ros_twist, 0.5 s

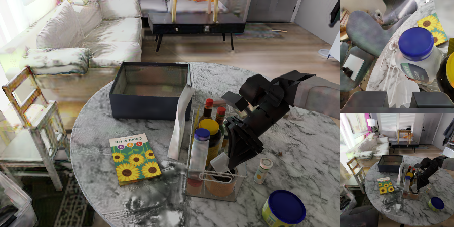R 471 73 119, 18 78 -60, 76 -50 -41, 5. Camera 286 447 585, 60 -51 -62, -63 -78 3

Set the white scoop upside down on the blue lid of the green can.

twist: {linear: {x: 0.002, y: -0.019, z: 0.057}, angular: {x: 0.32, y: -0.11, z: -0.06}}
gripper: {position: 0.000}
